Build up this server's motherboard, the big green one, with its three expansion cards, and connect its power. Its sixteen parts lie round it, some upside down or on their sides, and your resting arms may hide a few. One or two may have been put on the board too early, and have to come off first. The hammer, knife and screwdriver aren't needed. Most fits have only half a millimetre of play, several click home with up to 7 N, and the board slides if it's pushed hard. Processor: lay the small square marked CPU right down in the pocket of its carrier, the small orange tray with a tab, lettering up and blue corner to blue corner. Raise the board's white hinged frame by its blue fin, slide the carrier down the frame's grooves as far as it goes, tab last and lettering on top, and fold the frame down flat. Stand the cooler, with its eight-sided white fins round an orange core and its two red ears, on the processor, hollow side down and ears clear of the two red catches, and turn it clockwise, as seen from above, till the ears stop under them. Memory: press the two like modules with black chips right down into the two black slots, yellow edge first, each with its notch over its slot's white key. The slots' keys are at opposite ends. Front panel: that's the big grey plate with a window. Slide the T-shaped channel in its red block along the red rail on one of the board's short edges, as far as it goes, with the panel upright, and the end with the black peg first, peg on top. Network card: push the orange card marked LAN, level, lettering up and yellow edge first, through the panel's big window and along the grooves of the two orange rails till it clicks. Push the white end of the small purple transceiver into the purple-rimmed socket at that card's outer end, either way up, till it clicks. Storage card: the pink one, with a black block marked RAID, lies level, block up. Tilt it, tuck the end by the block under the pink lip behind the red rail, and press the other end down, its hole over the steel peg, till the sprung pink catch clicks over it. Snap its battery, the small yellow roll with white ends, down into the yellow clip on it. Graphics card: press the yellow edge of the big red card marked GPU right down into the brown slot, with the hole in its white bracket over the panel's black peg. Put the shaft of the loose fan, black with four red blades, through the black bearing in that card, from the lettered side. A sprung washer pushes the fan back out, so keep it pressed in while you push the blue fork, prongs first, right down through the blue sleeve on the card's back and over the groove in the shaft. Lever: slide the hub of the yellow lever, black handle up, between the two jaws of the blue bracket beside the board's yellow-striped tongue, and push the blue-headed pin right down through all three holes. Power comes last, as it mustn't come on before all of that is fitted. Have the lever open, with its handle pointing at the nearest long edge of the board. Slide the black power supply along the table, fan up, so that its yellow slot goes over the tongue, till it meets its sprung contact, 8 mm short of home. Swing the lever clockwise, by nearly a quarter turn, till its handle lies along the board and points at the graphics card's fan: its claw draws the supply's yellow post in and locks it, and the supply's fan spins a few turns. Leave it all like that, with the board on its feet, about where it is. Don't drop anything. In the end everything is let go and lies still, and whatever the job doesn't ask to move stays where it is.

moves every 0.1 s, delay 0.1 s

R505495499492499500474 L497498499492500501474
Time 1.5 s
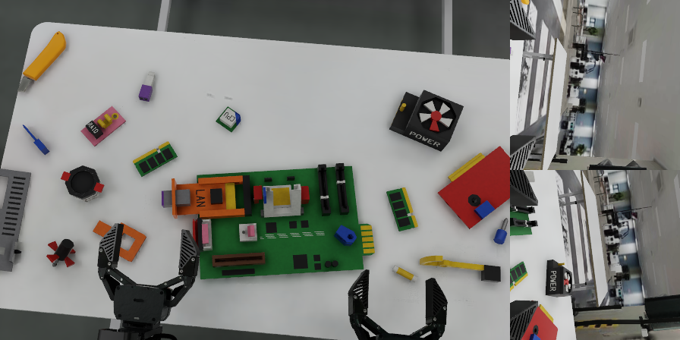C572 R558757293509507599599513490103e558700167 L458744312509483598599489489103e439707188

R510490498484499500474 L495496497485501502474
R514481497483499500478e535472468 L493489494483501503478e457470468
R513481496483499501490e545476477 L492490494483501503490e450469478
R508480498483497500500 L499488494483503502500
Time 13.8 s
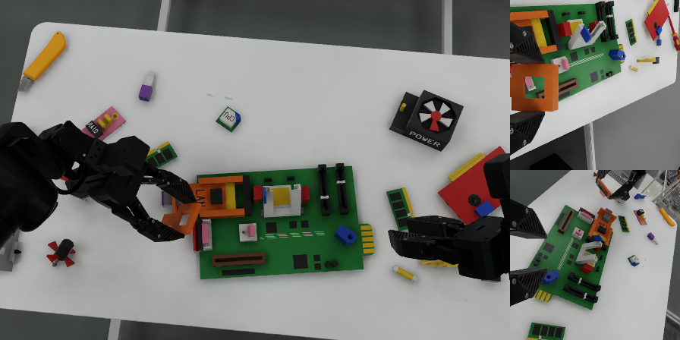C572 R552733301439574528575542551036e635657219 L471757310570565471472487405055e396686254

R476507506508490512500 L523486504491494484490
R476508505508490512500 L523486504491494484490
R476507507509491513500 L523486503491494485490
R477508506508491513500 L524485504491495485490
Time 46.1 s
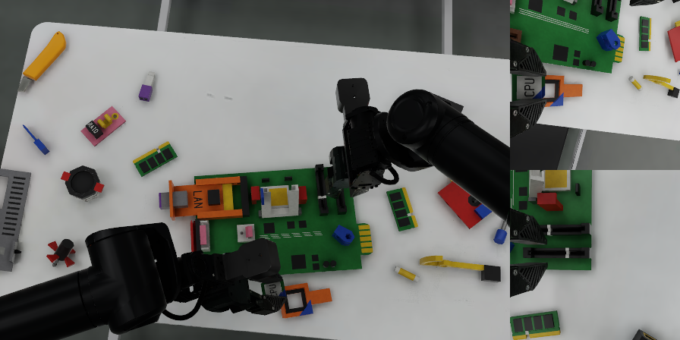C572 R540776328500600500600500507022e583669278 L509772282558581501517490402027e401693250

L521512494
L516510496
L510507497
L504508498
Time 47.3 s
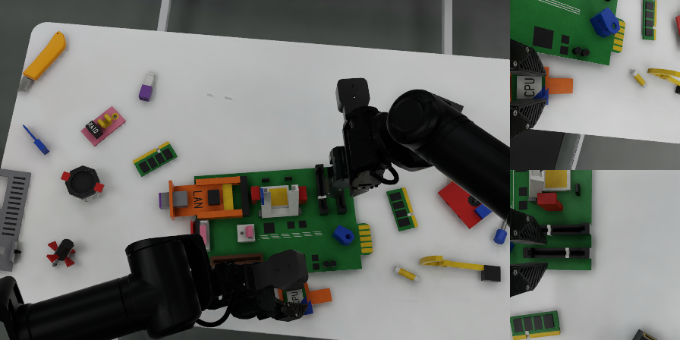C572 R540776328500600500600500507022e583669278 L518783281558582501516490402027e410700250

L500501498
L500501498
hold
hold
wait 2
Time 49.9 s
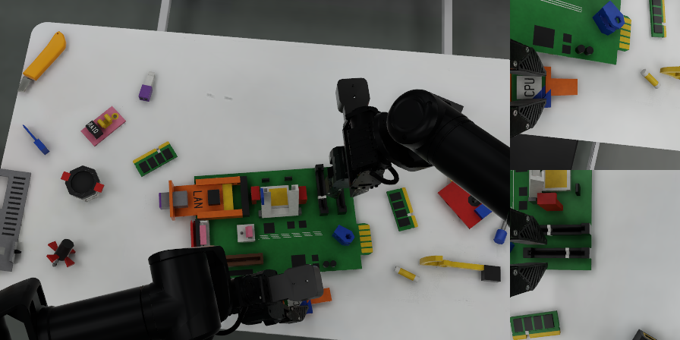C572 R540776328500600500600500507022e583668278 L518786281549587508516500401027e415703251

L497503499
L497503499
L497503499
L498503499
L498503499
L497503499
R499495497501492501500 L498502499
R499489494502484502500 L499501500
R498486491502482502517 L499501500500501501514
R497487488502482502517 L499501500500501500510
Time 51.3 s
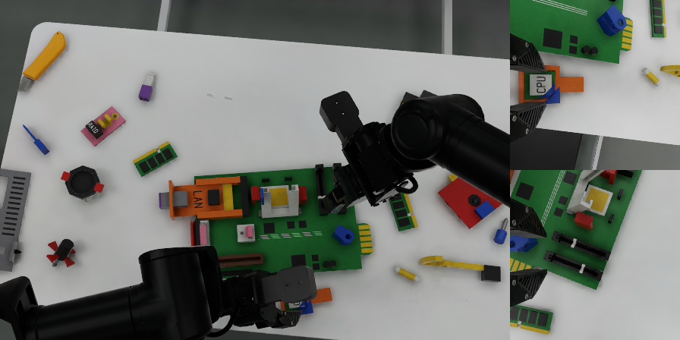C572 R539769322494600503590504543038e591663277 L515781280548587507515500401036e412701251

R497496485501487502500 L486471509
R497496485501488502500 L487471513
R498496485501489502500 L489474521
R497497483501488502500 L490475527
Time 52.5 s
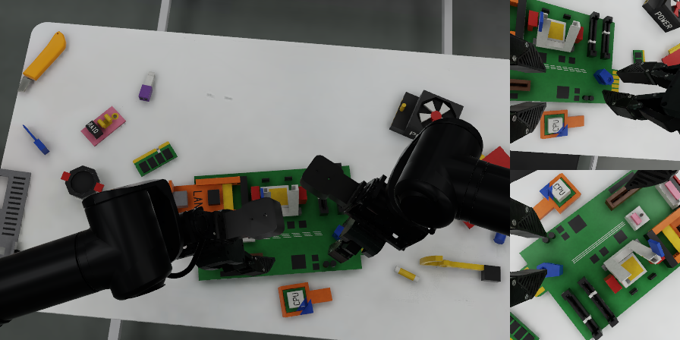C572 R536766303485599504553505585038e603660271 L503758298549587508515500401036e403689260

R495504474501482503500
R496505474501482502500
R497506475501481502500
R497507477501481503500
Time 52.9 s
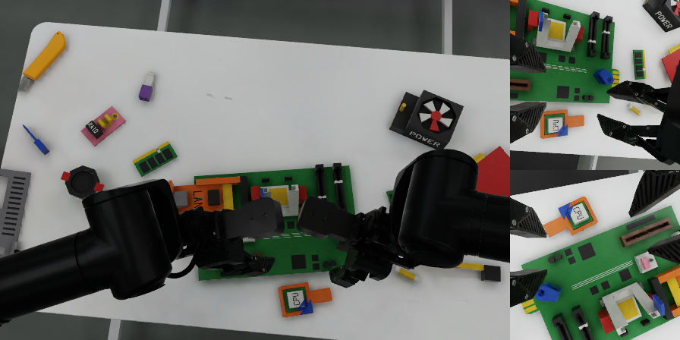C572 R535767294481598502529504596038e607658269 L503758298549587508515500401036e403689260

R499509479501482503500
R499511480501482502500
R499513483501481502500 Le498496504
R499514485501481502500 Le498495504
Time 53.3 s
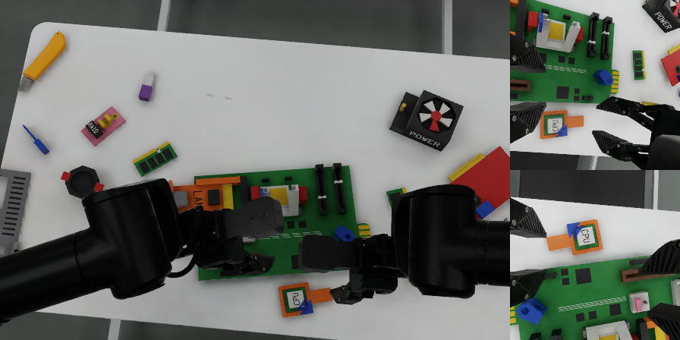C572 R534771287477597499502501600038e609656268 L503758298549587508515500401036e403689260

R499515489500488501500e499506499 L499502501
R498515493500495500500e497511499
R496514495
R496511496499498501500
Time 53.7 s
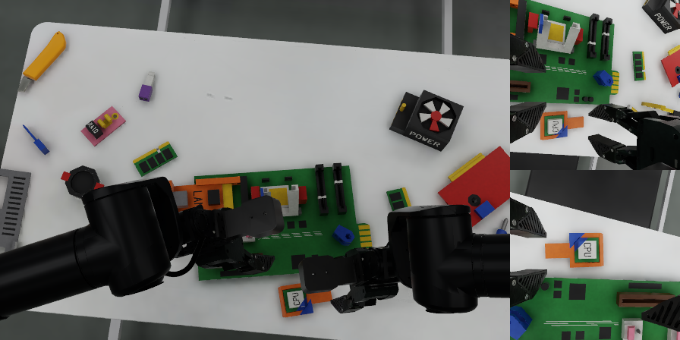C572 R533776285476597497488500599038e608658268 L503758299549587508515500401036e402688261

R497509497
R499509496
R497509496500498500500
R497509496
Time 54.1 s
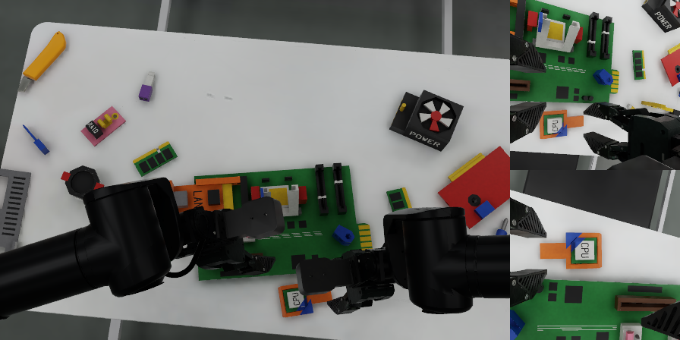C572 R532779284475597497486500599038e607660268 L503758299549587508515500401036e403688261

R498507496
R499505497
R499503498
R499502498
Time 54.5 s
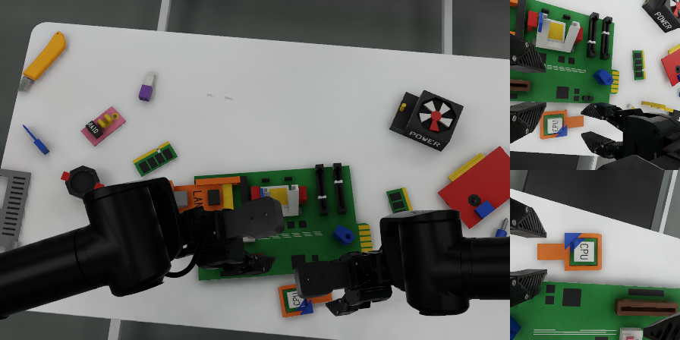C572 R532781284475597497486500599038e606661269 L503758299549587508515500401036e402688261

R499501498
R499501498
R499501498
hold
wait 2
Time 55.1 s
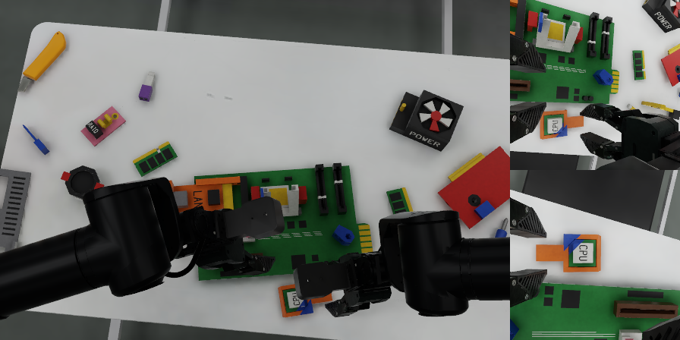C572 R532782283475597496485500599038e606662269 L503758299549587508515500401036e402688261

hold
R498510499
R496520498500500501500
R497519497
R499513498
R498505500
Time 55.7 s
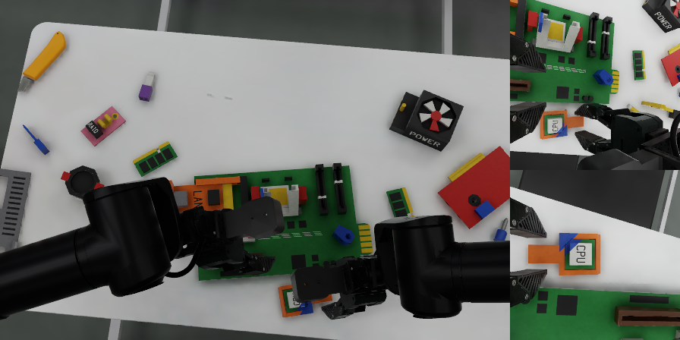C572 R530788283474597496485500599038e604665269 L503758299549587508515500401036e402688261

R499502500
R500500500500500500473
R500500501500500500473
R500500501500500500479
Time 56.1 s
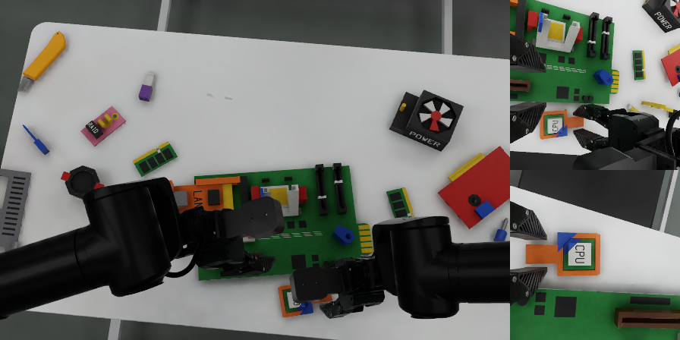C572 R530789283474597496485500599028e603666269 L503758299549587508515500401036e402688261

R500500501500500500489
R500500500500500500489
R500500500500500500489
R500488500
R500477500
R499465502
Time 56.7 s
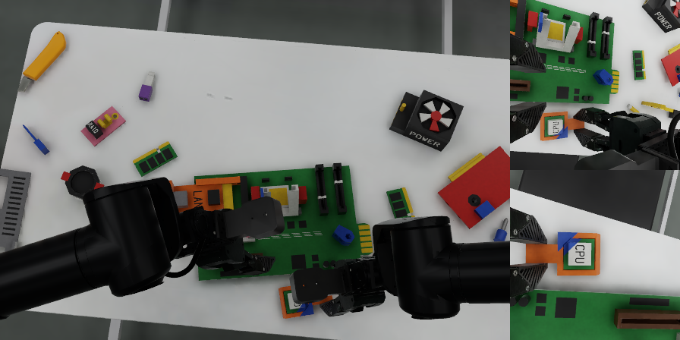C572 R530786282475597496485500599023e604664269 L503758299549587508515500401036e402688261

R499460503
R498473503
R498489502
hold
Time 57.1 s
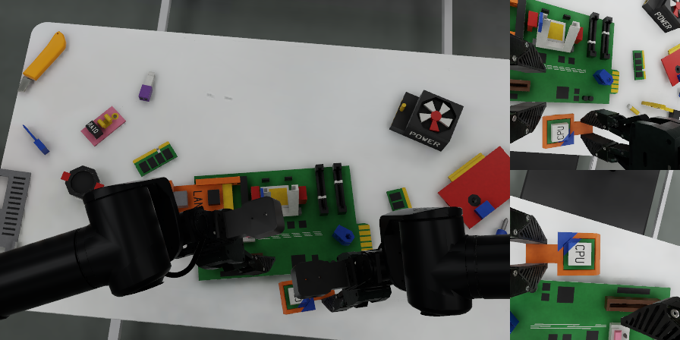C572 R530775283474597496485500599023e607658269 L503758299549587508515500401036e402687261

hold
hold
R498495507503495502490 L485499502
R495492514507491505490 L470499503
R496492514507491505490 L466500503
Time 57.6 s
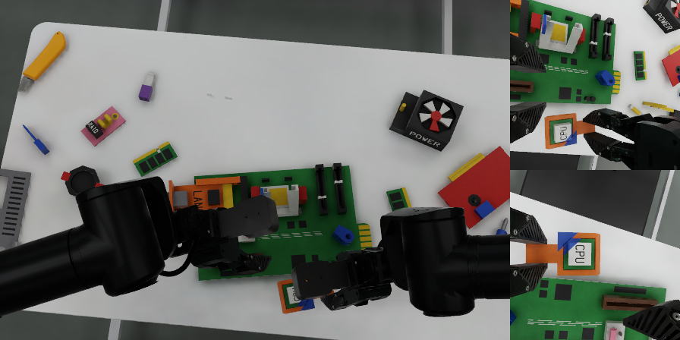C572 R529774285472596498480496598023e608657269 L499758299549587508515500401036e399685260

R496492512506491503490 L468500503
R494490515506489503490 L466499503
R494490515506490504490 L468499503
R495488519508489503490 L483500502
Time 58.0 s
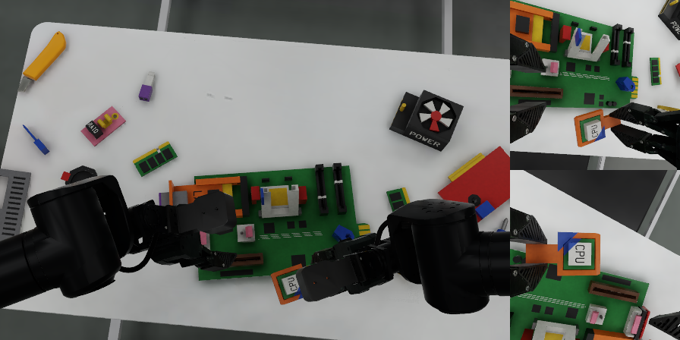C572 R526770291466594503467485593023e609653269 L486758300549587508515500401036e390677255

R494486523509486503490 L496500500
R492483526510485502490
R493483527511485501490
R491483526511484500490
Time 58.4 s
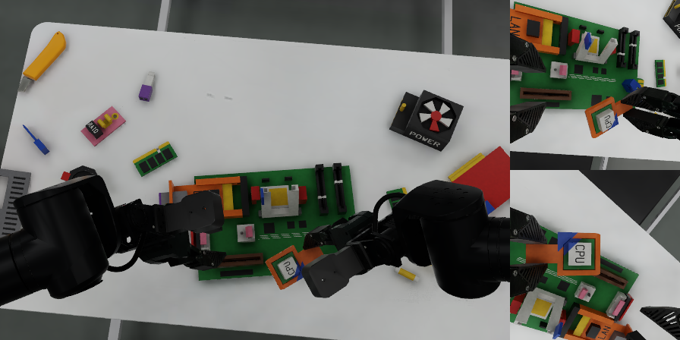C572 R523764300461592508450472582023e609648270 L483758301549587508516500401036e388675253

R492483527510484499490
R491483527511485498490e493490506
R492483527512486497490e492491506
R490482525511486496490
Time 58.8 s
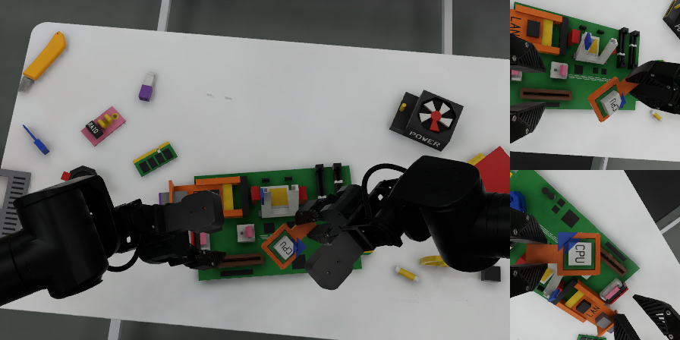C572 R520758310461591513433462563024e606643273 L483758301549587508516500401036e388675253

R490482526512485495490
R491484526513486494490
R492486524512487493490
R492486523512488493490
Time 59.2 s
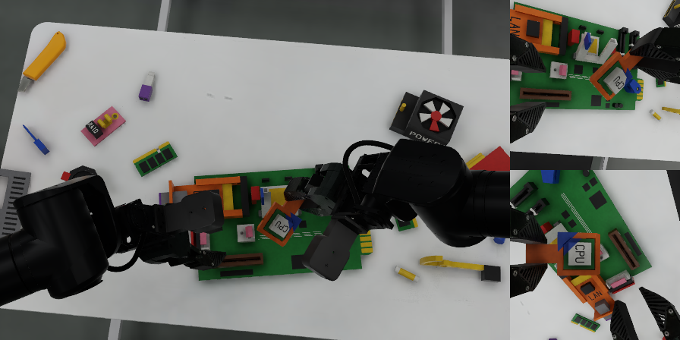C572 R516751319464591521419458541024e600638276 L483758301549587508516500401036e388675253

R493486523513489492490
R494489521514490491490
R492490520514490490490
R493492516513491490490
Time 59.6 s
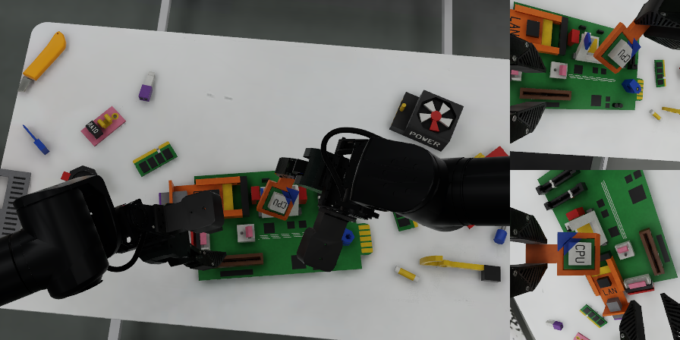C572 R513746329471590534409463520024e594633280 L483758301549587508516500401036e388675253

R493493516513492490490e483497507
R495496514513493489490e482501507
R494498511513494489490
R494501508514494488490
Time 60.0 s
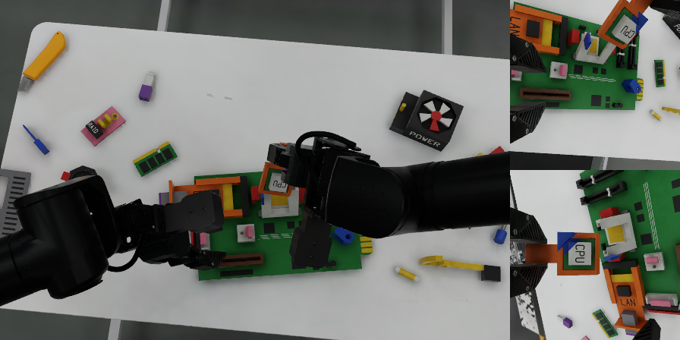C572 R511743336480585549403475504024e586632283 L483758301549587508516500401036e388675253

R496503508514495488490
R497505506514497488490e479517506
R498508505514497488490e481524505
R498514499507499493490
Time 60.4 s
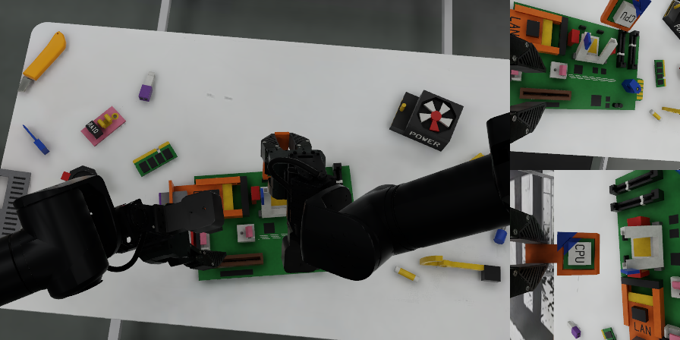C572 R509743340491575565400493494024e576635286 L483758301549587508516500401036e388675253

R499514497503500497490
R500510499e505520499
R500510498501500498490e509521498
R501510499
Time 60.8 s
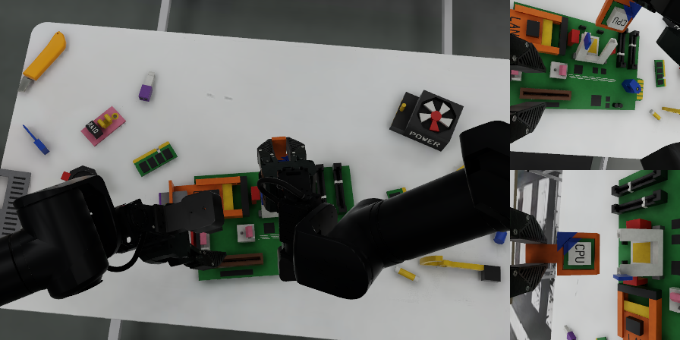C572 R509747340495572570400499493024e573642286 L483758301549587508516500401036e388675253

R499509498501500500490
R499508499502499499490
R500507498e507516497
R500503499e510513497
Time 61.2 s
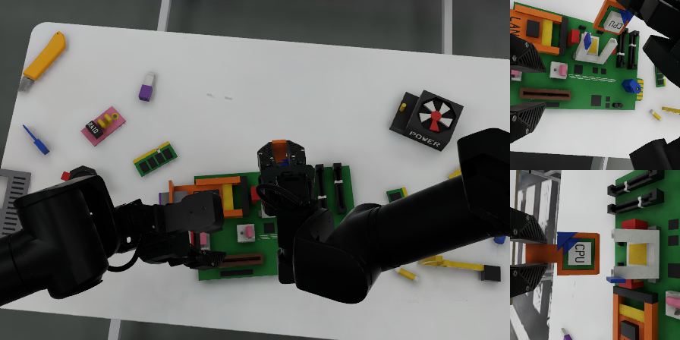C572 R509750340495570571400501492024e574646286 L483758301549587508516500401036e388675253

R501502500
hold
hold
hold
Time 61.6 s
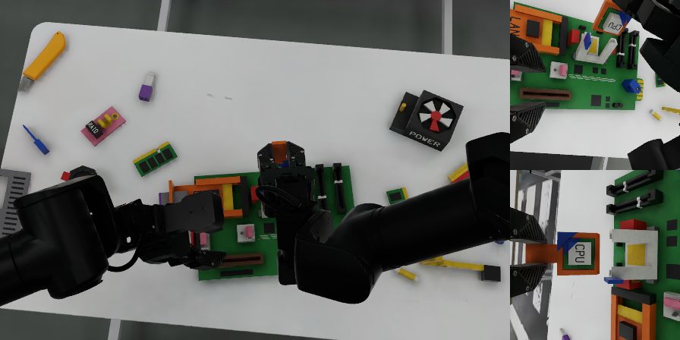C572 R509751339495570571400501493024e576649285 L483758301549587508516500401036e388675253

R500502499499501500490
R501503498
R501505497
R501507496e509513496
R501507496e510516495
